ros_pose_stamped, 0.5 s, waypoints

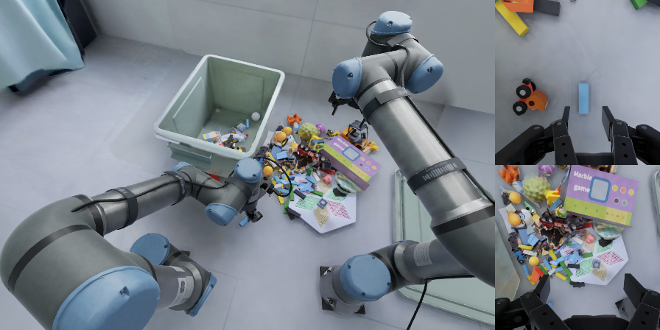R 440 -250 370, 0 0 -100, -48 -88 0, 87. L 209 47 69, 1 0 -100, -66 -75 0, 41. Camera -185 27 980, 56 3 -83, 10 -99 3
right_pose: {position: {x: 0.4405, y: -0.2498, z: 0.3702}, orientation: {x: 0.969, y: -0.247, z: -0.002, w: 0.000}}
right_gripper: {position: 0.0875}
left_pose: {position: {x: 0.2090, y: 0.0466, z: 0.0691}, orientation: {x: 0.935, y: -0.354, z: 0.003, w: 0.000}}
left_gripper: {position: 0.0407}

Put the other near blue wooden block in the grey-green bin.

right_pose: {position: {x: 0.4403, y: -0.2497, z: 0.3702}, orientation: {x: 0.969, y: -0.247, z: -0.002, w: 0.001}}
right_gripper: {position: 0.0873}
left_pose: {position: {x: 0.2102, y: 0.0473, z: 0.0160}, orientation: {x: 0.935, y: -0.354, z: 0.003, w: 0.000}}
left_gripper: {position: 0.0398}
